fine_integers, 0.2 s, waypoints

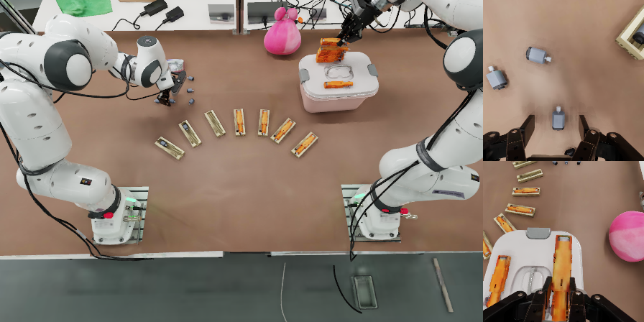R 625 -407 264, -4 45 -89, 100 4 -3, 24. L 518 350 21, 0 0 -100, -94 35 0, 62. Camera -233 21 1052, 38 -1 -93, -2 -100 0
62523,-40706,26450,-19158,-19798,-4303,2430,51817,34995,2058,17920,-25757,26,6205

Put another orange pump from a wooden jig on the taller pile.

62650,-41286,25918,-19200,-20139,-4409,32,51816,34995,2058,17918,-25767,31,6216
